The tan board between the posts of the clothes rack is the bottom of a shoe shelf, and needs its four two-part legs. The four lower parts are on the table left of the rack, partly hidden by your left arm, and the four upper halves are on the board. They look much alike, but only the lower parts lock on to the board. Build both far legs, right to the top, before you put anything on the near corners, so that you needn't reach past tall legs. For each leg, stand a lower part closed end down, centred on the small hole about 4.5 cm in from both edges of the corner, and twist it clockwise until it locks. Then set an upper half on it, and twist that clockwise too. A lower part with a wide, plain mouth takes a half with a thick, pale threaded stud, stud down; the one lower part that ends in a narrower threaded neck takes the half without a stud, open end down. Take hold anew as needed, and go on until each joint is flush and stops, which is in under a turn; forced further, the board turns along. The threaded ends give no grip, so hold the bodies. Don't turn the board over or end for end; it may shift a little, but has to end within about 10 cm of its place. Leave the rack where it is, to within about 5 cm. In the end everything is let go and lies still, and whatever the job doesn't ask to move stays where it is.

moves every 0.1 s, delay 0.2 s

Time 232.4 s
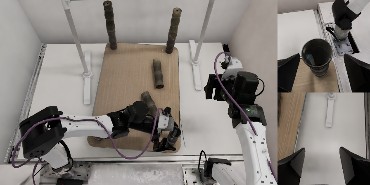C560 R579678361491552585600501510067 L541693312596522484485497401086

L488483530502447496500
L485485531502447496500
L483484530502446494500
L482482530502446493500
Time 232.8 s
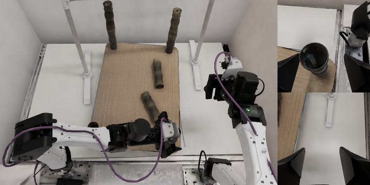C560 R579678361491552585600501510067 L542691312595524521521502402086

L484481528502446492500
L485483526502447493500
L483485522503448493500
L481487520503450494500
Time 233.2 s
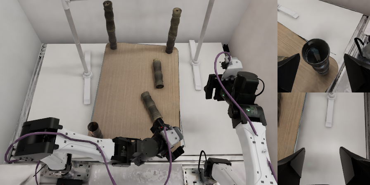C560 R579678361491552585600501510067 L540691313579524556557505418086

L482487516503454494500
L484487513503458494500
L487488510503470494500
L488491508503481495500
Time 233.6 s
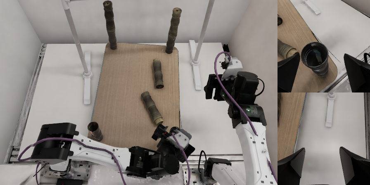C560 R579678361491552585600501510067 L541690315554522581583505444086

L484494509503488497478
L487492509503490496478
L489490508504491496484
L490488508504491495500
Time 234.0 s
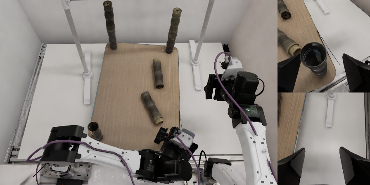C560 R579678361491552585600501510067 L541690315543523587589503455081

L491487508504492495500
L491487508504492495500
L492488507504492496500
L493489506504493496500
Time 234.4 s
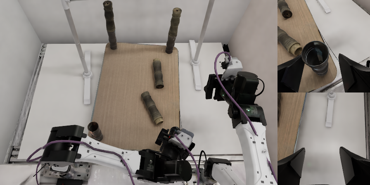C560 R579678361491552585600501510067 L541690315542523588590503456065

L495490505503495497500
L497492503502497498500
L500494501
L501496500
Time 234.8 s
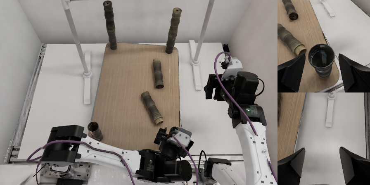C560 R579678361491552585600501510067 L539688317538519591592503461065

L502497499
L502498499
L502498499
L501498499
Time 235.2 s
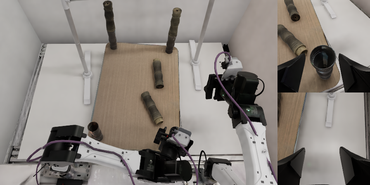C560 R579678361491552585600501510067 L538688317536518591593503463065

hold
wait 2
L500500499500501500494
L501500499499501500494
L500500499499501500488
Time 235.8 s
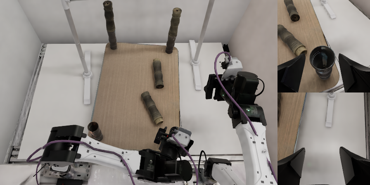C560 R579678361491552585600501510067 L539687317536518591593502463064

L500500499500501501488
L500500499500501501488
L500500499500501501488
L500501499500501501488
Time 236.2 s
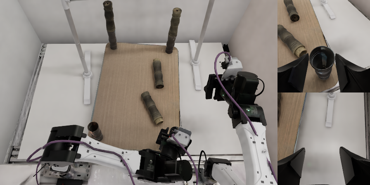C560 R579678361491552585600501510067 L539687317536518591593501463049

L500501500500501501488
L500501500500501501488
L500501500500501500494
L499501500500500500494
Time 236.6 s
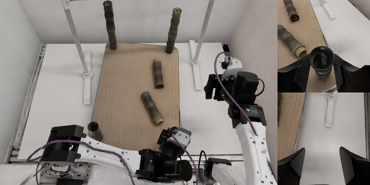C560 R579678361491552585600501510067 L539687317537518591593501462042

L505501496499511499494
L512501491498521498504
L513503489498529499500
L516504489499533499500
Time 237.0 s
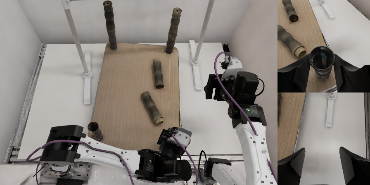C560 R579678361491552585600501510067 L539687317540518590591502459042

L516504489500535499500
L517505487500538499500
L516505485500539500500
L515505484500540501500
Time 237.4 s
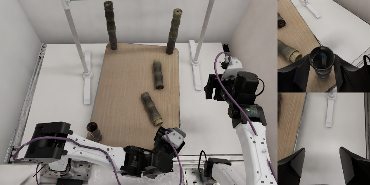C560 R579678361491552585600501510067 L539687315561518577578501438042

L511504490500535501500
L506503497501530501500
L506503496501523501500
L506503496501516500500
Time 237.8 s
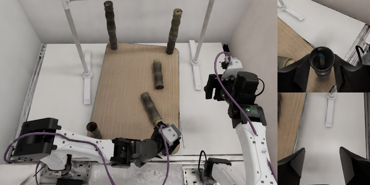C560 R579678361491552585600501510067 L539687315580519557558500418042

L506503496501510500500
L505503496501507500500
L505503496501506499500
L505503497500505499500
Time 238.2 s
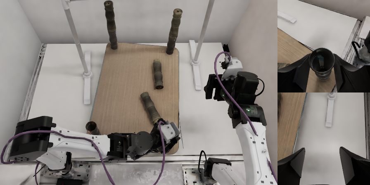C560 R579678361491552585600501510067 L540687315586520547548500412042

L504503497500505499500
L504503497500504500500
L503503497500503500500
L503503497
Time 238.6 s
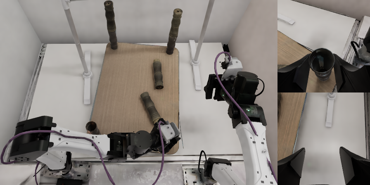C560 R579678361491552585600501510067 L540687315587519545545501411041

L502503497
L502503498
L502503499
L501503500
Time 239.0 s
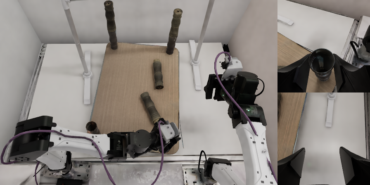C560 R579678361491552585600501510067 L540687315588519543544501410041

L501503500
L500503500
L500503500
L500503500
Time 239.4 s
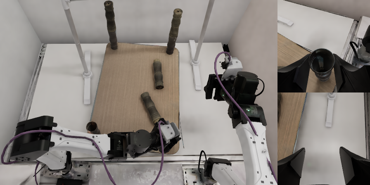C560 R579678361491552585600501510067 L541687315588518543544501410041

L500503500
L499503500
L499503500
L499503500
R484498512502505499500 L499503500499499501540
R467497523504509499500 L499503500499499501540
R445499531503508500500 L475476495499498495531
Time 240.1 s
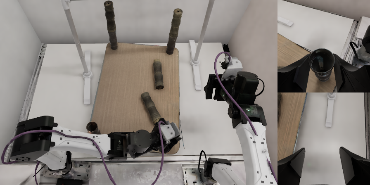C560 R579678361492552585600500509067 L541687314589518543543501410045

R439500535503509501500 L451448491500495488500
R441499535503511502500 L434445497499491489500
R441497535503511503500 L430449509497487490500
R441494533504510504500 L434472532495481498500
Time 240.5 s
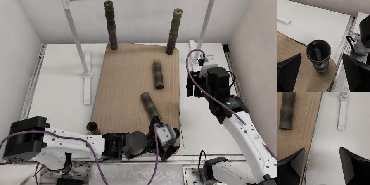C560 R559683367491556583599498512067 L535684310591517539540499408080

R440495534504509504500 L436499544493478508500
R448499529503507504500 L436510553493476513500
R455503524502506503500 L433509556493476513500
R470502517502505502500 L432504553493477512500
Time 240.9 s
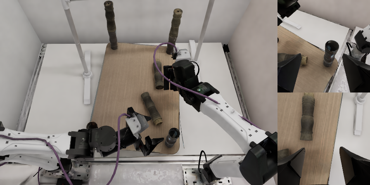C560 R538686375493558581599497510067 L517670315588511547548492413080

R479499512502505502500 L433500550493478510500
R489495509503504502500 L435499546493479510500
R495492507503504502500 L436502543492481510500
R498491506503503502500 L435507541491482510500
